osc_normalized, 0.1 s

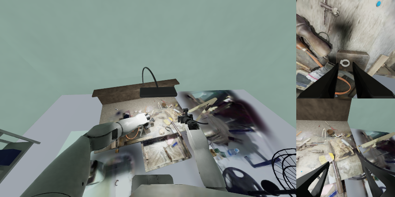R 603 -301 222, 79 -10 -61, 0 -99 16, 89. L 577 72 35, 0 0 -100, -87 -50 0, 37. Base. Camera 158 58 947, 69 -1 -72, -1 -100 0

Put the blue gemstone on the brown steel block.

[0.000, 0.000, 0.000, 0.000, 0.000, 0.000, -0.98, -0.005, 0.001, 0.008, -0.003, 0.005, 0.002, 0.15, 0.000, 0.000, 0.000]
